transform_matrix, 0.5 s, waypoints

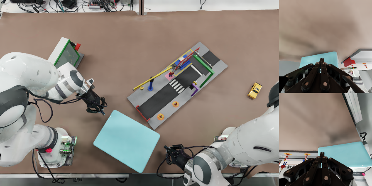R -54 -121 69, 48 52 -71, -73 68 0, 0. L 148 249 64, -53 -47 -71, 64 -76 2, 0. Camera -80 21 1045, 34 1 -94, 0 -100 -1
right matrix: -0.483 -0.731 0.483 -0.054 -0.515 0.683 0.518 -0.121 -0.708 0.001 -0.706 0.069; gripper: 0.000
left matrix: 0.548 0.644 -0.534 0.148 0.445 -0.764 -0.466 0.249 -0.709 0.018 -0.705 0.064; gripper: 0.000

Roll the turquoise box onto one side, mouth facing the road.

right matrix: -0.500 -0.720 0.481 -0.042 -0.521 0.694 0.497 -0.102 -0.691 -0.002 -0.723 0.041
left matrix: 0.556 0.633 -0.539 0.136 0.452 -0.774 -0.443 0.232 -0.698 0.003 -0.716 0.041
